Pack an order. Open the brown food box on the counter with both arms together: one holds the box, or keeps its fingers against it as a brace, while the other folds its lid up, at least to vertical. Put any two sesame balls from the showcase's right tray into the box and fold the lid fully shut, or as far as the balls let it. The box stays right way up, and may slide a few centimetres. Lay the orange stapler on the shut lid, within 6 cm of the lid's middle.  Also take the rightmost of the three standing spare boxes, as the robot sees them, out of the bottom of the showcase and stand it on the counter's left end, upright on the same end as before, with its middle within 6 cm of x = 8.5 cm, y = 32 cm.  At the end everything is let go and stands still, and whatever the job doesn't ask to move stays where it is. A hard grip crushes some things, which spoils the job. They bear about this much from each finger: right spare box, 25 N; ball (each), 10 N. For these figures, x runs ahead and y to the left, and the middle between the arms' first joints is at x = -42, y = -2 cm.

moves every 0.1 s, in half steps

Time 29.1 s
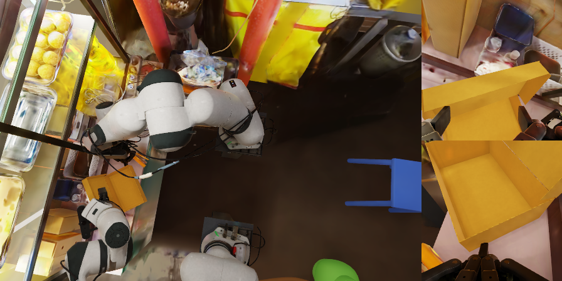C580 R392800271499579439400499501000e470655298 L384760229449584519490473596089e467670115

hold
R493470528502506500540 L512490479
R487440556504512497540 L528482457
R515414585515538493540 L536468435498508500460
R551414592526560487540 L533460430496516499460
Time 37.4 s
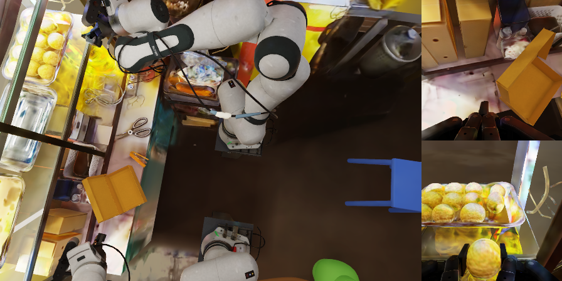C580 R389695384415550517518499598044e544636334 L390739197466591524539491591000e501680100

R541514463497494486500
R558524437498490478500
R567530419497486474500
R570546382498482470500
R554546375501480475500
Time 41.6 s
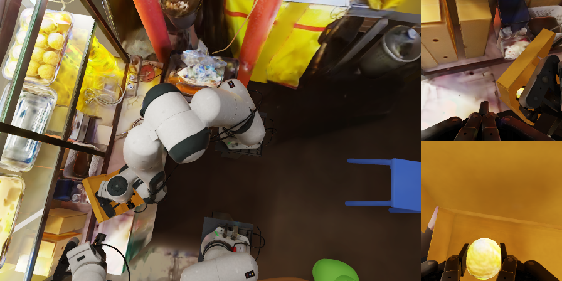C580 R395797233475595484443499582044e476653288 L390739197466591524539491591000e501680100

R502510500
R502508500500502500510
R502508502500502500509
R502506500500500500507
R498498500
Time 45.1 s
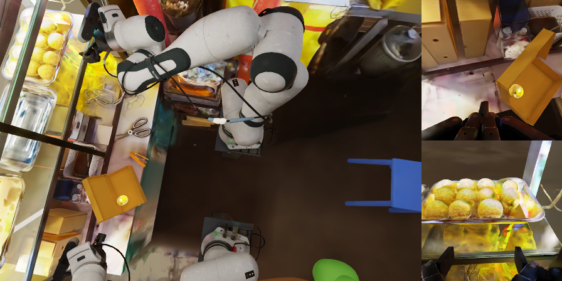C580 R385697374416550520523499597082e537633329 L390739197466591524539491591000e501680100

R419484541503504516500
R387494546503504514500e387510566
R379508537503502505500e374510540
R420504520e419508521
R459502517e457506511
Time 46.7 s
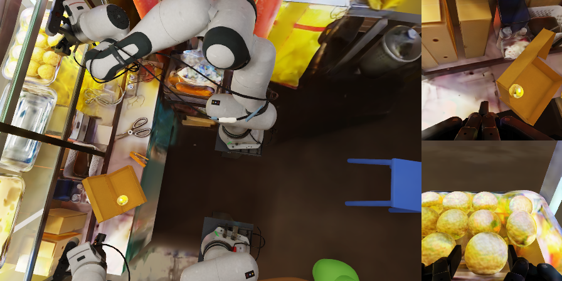C580 R356704381416553513515499599065e512638343 L390739197466591524539491591000e501680100

R483514508498502480500
R487510509497502484500
R495508503498500492500
R498502502
R500498502500500500491
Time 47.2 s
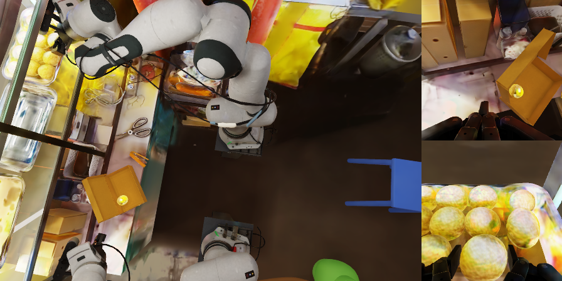C580 R354706382421561513516499599065e507637338 L390739197466591524539491591000e501680100

R500500500500500500491
R500498500500500502495
R500496500501500506500
R500486500504500520500
R500478502506500529500
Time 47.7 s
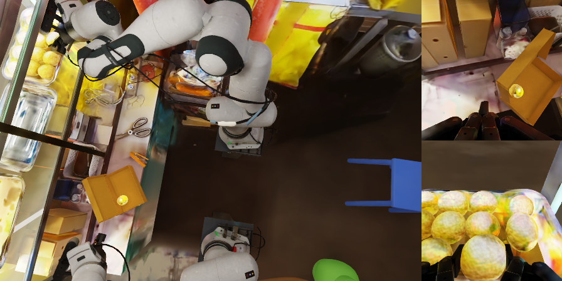C580 R354703382417553514516499599057e509638341 L390739197466591524539491591000e501680100

R504472501505500534500
R504468499504498532500
R512460498504498530500
R522462496503500526500
R545474491502500512500
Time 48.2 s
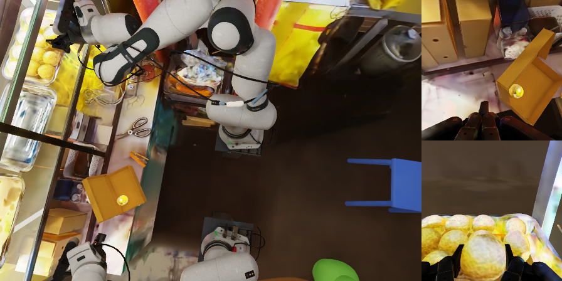C580 R357695382406530516516499599057e516644355 L390739197466591524539491591000e501680100

R562488485502500500500
R579496488498502490500
R583498487497504486500
R587498484496508480500
R589500486495514476500
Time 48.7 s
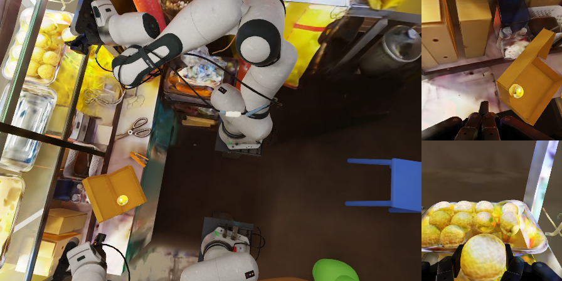C580 R376693378410539518520499598057e532638345 L390739197466591524539491591000e501680100

R557502490497510484500e541472412
R529504494498506492500e519488453
R508504500
hold
R498496500
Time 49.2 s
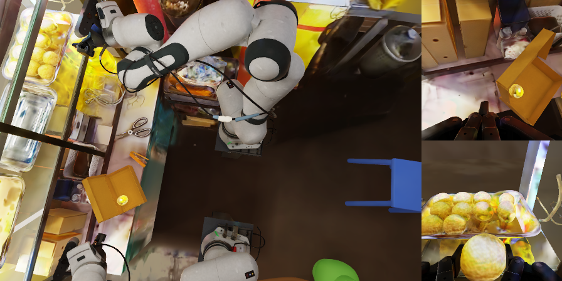C580 R382694377413544521523499597057e536634334 L390739197466591524539491591000e501680100

R501498504
hold
hold
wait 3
R534512466497492486500
R536514464499492486500
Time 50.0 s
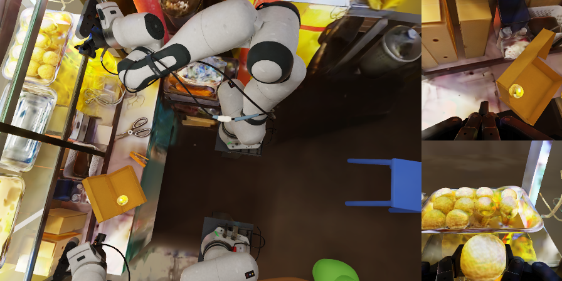C580 R383695376414546520522499598057e538634333 L390739197466591524539491591000e501680100

R564514442498490480500
R571528428497488476500
R588540400495482466500
R570536396498480472500
R551550390501478473500
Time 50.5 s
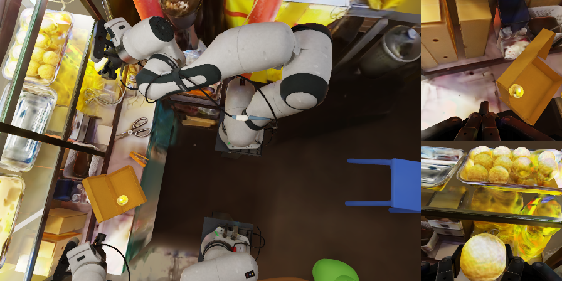C580 R401704351426567505504498600057e557637319 L390739197466591524539491591000e501680100

R519560376503476477500
R507562374504474481500
R499562374503474483500
R497564374505474483500
R495564375505474483500
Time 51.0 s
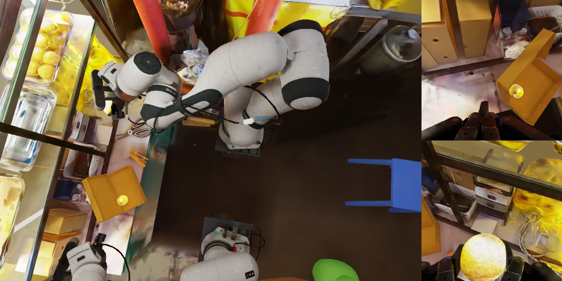C580 R403719321439579492481495598057e554636319 L390739197466591524539491591000e501680100

R494562373505476483500
R495562375505474483500
R495562375505474483500
R493560375503474483500
R491562377505474483500
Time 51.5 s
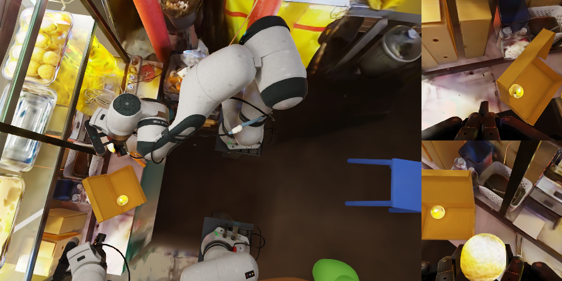C580 R402735287455588482457496590057e537631318 L390739197466591524539491591000e501680100

R488570380505476483500
R484578385503480485500
R478584404502488489500
R475584419501492494500
R471590439
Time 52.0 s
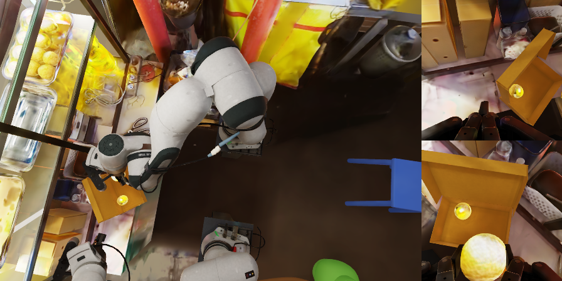C580 R399758257470593479442500581057e508634305 L390739197466591524539491591000e501680100

R468594443500502500500
R467600448
R467600448500504500500
R477556470
R488514492
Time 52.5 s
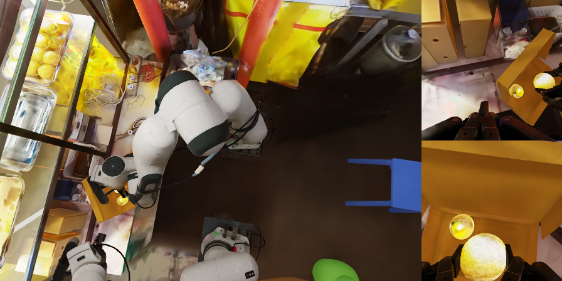C580 R392780246470593480444500583057e488643292 L390739197466591524539491591000e501680100

R501484506
R505492505
R498506502
R496504501
hold
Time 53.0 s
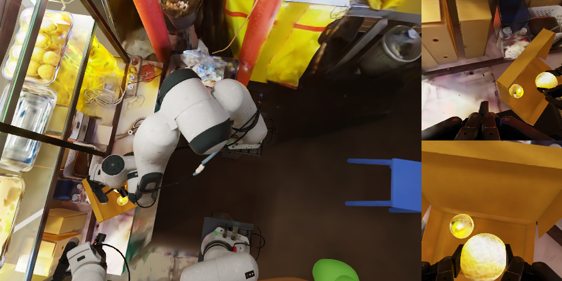C580 R392779247469593480444500583057e489643293 L390739197466591524539491591000e501680100

hold
hold
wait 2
R496532503
R493564504
R487586505
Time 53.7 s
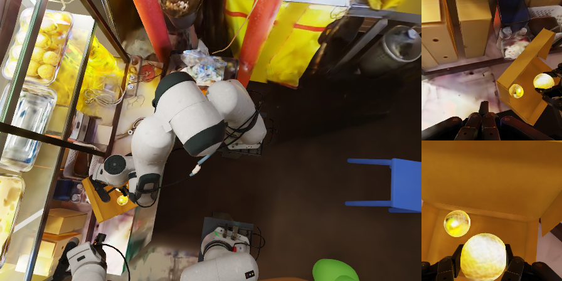C580 R392784248470593480444500583057e486645292 L390739197466591524539491591000e501680100

R484580501
R491548498
R495530497
R499512496
R497508496
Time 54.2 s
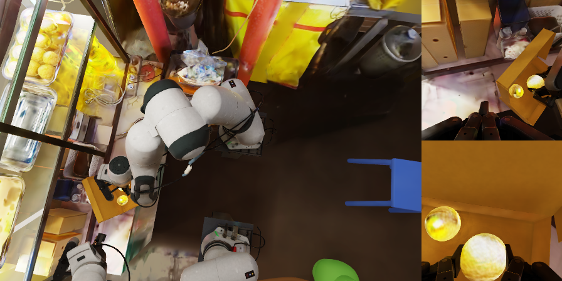C580 R391796248470593480444500583057e476652290 L390739197466591524539491591000e501680100

R498506500500502500509
R498506498500502500509
R500504498500500502506
R500500498
R504464499
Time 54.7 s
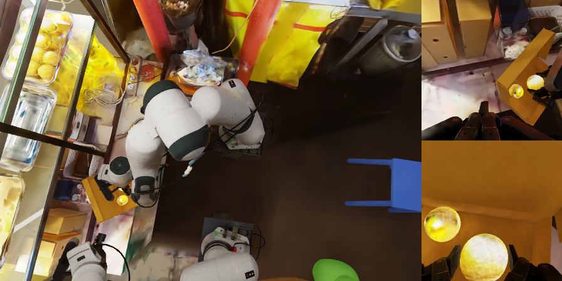C580 R390796248469593480444499583066e478651290 L390739197466591524539491591000e501680100

R508428498
R517400503502500498500
R522406510
R531426541507500493500
R542434563508498488500
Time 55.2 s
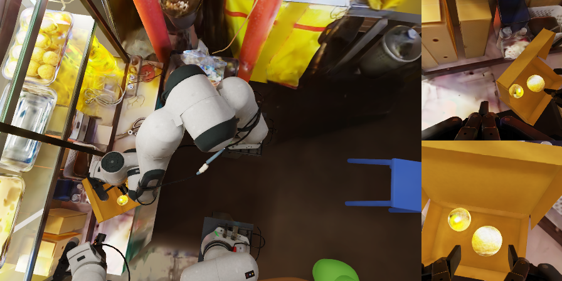C580 R395775252472594482443499582066e494640295 L390739197466591524539491591000e501680100

R549434578509498484500
R548432576509498486500
R545450579509510486490
R541466581507522486490
R529488574506528489493
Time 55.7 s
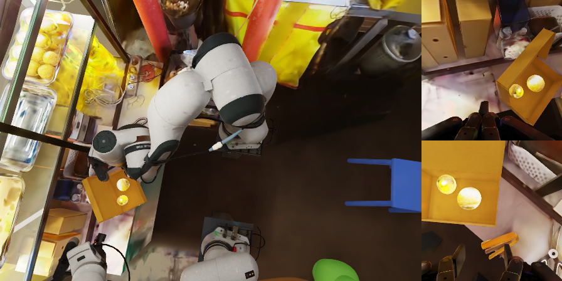C580 R406761273483598490452501588056e511632309 L390739197466591524539491591000e501680100

R521498561506532491500
R514508550505534493500
R512508549505536493500
R512508549503536493500
R512508549503534493500
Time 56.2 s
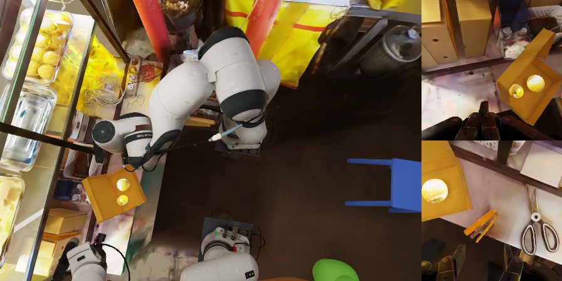C580 R410763287489599498482500598056e513632311 L390739197466591524539491591000e501680100

R508504527501518496500
R504500507
R501498494
hold
hold
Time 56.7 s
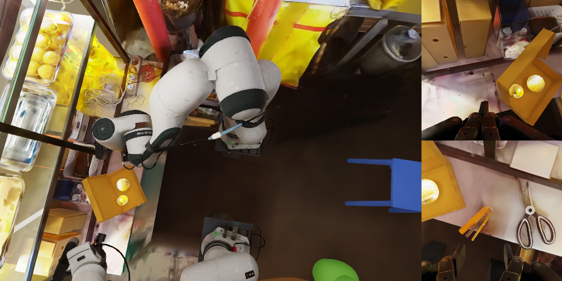C580 R411763289490600499487500599056e513632312 L390739197466591524539491591000e501680100

hold
R498512498500516500489 L474512534500498508500
R498524498500532498489 L447522570500496518500
R495534497500536498492 L430532598499496525500
R491532498500536498500 L428532595497494523500
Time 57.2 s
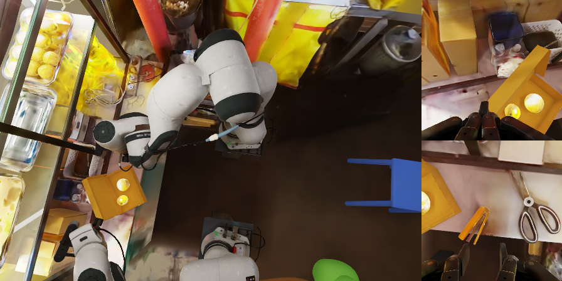C580 R411768289492600500509500600044e509633310 L381743211455586522538497592000e487673105

R491528498500536498500 L431530582498494521500
R493528497500538498500 L437532582500496518500
R495530495500538498500 L446540576500498512500
R495530495500536498500 L451546567
R493532495500536498500 L461550539
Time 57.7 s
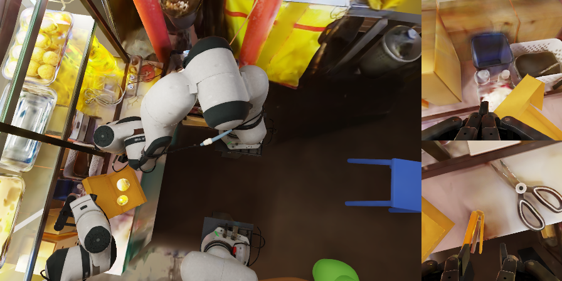C580 R410775288495600502543500590044e502635306 L368753230445582519536502593000e463669119

R493534495500536498500 L465550517
R493546495500534500500 L498534509
R491552494500532500500 L527518513
R490562492500518500500 L556500525500500498500
R490562492 L567494529497498495500
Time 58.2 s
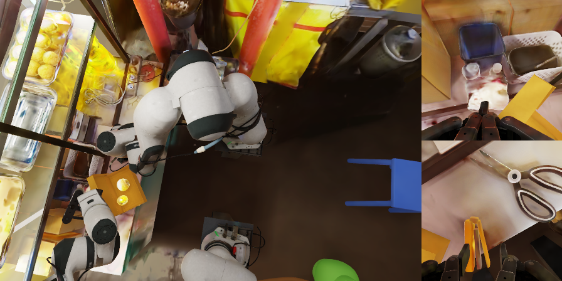C580 R409786287497600504564499577044e493638301 L371760233446582520536501593000e459670121

R493536493 L572500532496500489500
R497512496 L572510532493500485500
R498494498 L565522529494500483500
L559526529492500483500
L553536518492498481500
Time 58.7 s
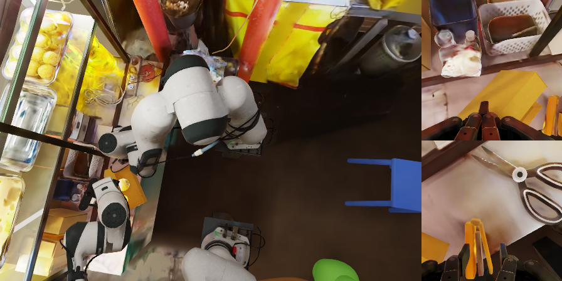C580 R408791286496600503564500577044e490641299 L390764242459590515537501593000e456667126

L549546508491498477500
L538554508491500475500
L529558512491502475500
L520560516491500477500
L515562513492500479500
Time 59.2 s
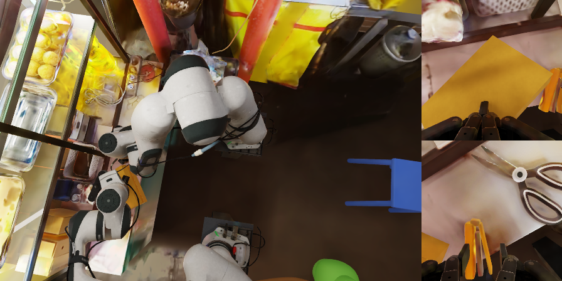C580 R408791286496600503564500577044e490641299 L399778244478597507536501593000e448670133

L507552507495500485500
L502542502498500488500
L500530500498500492500
L500524500497502495500
L499516504
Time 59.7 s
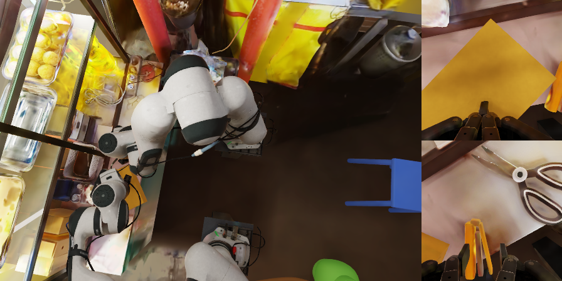C580 R408791286496600503564500577044e490641299 L399786244486599504537501593000e442675136

L500516502
L500514502
L500512502
L500510502
L500510502
L500510502
L500510502
L500510502
L500510502
L500510502
L500510502
L500510502
L500510502
L500510502
L500510502
L500510502
R480512494498500502500 L502470491
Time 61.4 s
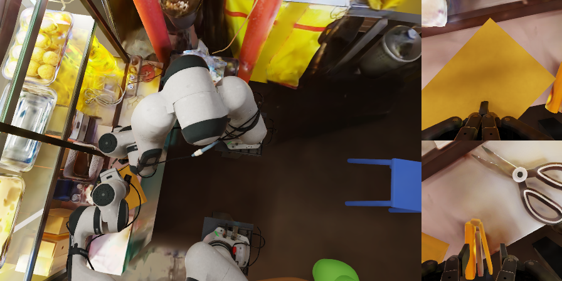C580 R408791286496600503564500577044e489641299 L399786244487599504537501593000e444674135

R458522486495500505500 L502430481502498500500
R465530489 L492394453504494511540
R487526497 L481392428504490522540
R502522500 L481402418508486527540
R498524500 L475404419510486529540
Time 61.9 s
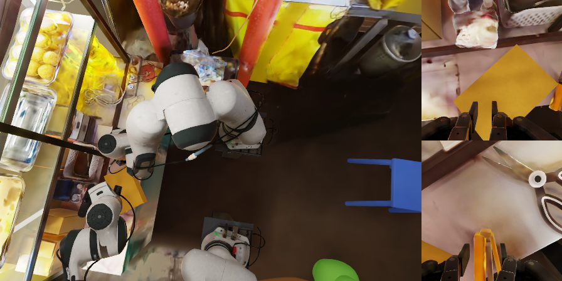C580 R403798285494600501564503577044e483645297 L395762230472596507528502596027e462666122

R496530501 L462408424509486533540
R496526499 L450412427509488533540
R497512496 L431434445508492531538
R498504498 L422452459508494527529
R498500500500500500460 L411474475507498525519
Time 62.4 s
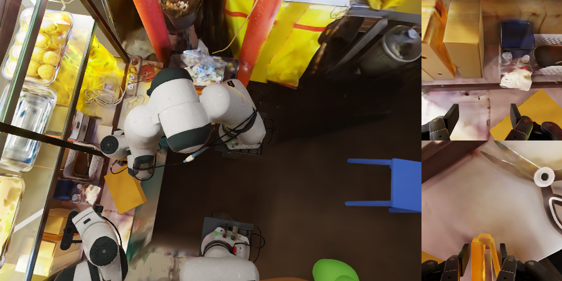C580 R403802285494600501564503577043e479648295 L378744214446584509520501598076e480667111

R498500500500500498460 L403480483505500525509
R500500500500500498460 L397488486505500524500
R498498500500500500468 L397488486505500524500
R500496500500500500476 L398486488505500524500
R502494500500500500479 L399488486507500523500
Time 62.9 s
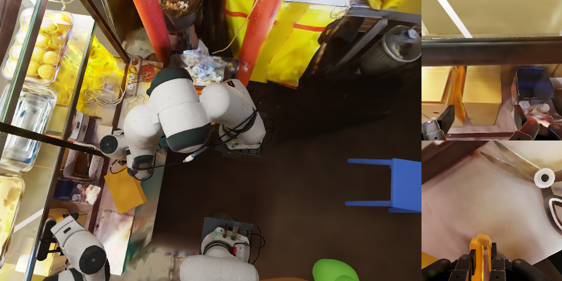C580 R403802285494600501564503577021e480647296 L353739209430570512519502598080e473670112

R502470500500500500479 L440494494505500513500
R502446502500500500479 L480502502
R502430500 L507500505
R504434499502498498490 L502496500
R503436485504494497490
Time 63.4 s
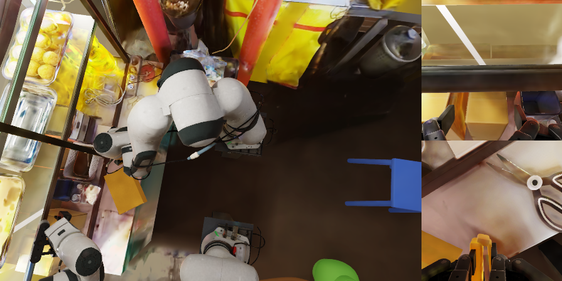C580 R403789284494600501563503578021e488642298 L348739209428568513519501598080e470672112

R503428475504490497490
R501422465504488497490
R502424469505488497490
R501458484505494497490
R502486498
